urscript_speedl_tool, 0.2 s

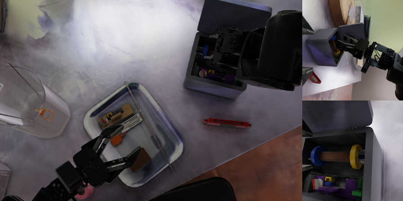R 153 870 304, -24 92 32, -25 26 -93, 47. L -51 814 73, 76 18 62, 63 0 -78, 53. Camera 1006, 0 98 19, 100 0 0

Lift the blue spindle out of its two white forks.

speedl(in_tool([0.018, 0.022, 0.067, -0.02, 0.01, 0.00]), a=5) # right
rq_move(141) # right
speedl(in_tool([0.000, 0.000, 0.000, 0.00, 0.00, 0.00]), a=5) # left
rq_move(126) # left
